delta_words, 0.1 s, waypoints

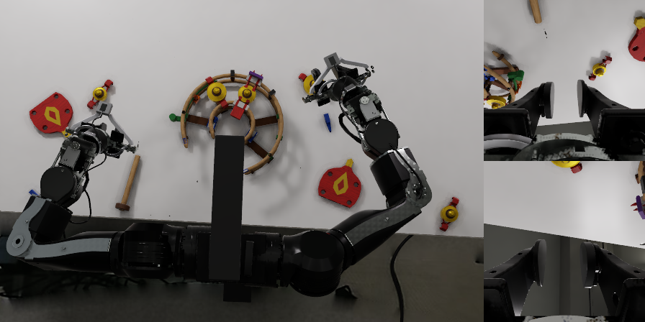R 196 1392 432, -29 64 71, -92 1 -39, 38. L -310 1412 287, 12 89 44, -96 -1 28, 30. Camera 1560, 0 99 15, 100 0 0

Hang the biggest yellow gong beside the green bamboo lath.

R right 1 down 21 away 5 tipaway 0 close 1 L right 0 tipaway 0 open 2
